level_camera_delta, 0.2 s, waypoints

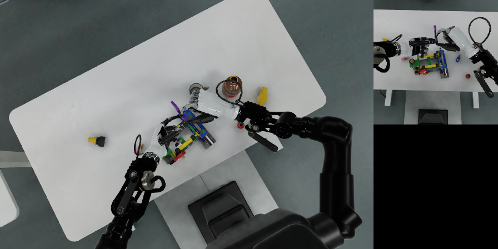R -8 1104 140, -79 2 -62, -52 -55 65, 22, tips -67 134 179, -67 172 195, -65 125 143, -84 131 131, -103 137 120. L -11 1109 137, 68 -10 73, -34 84 43, 60, tips 38 101 195, 39 191 208, 45 124 155, 66 127 146, 87 134 139. Camera 1395, 0 99 11, 100 0 0

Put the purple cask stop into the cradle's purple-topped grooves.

R500500499500499500478t500500500 L486492505500500500507t500501500i500499500
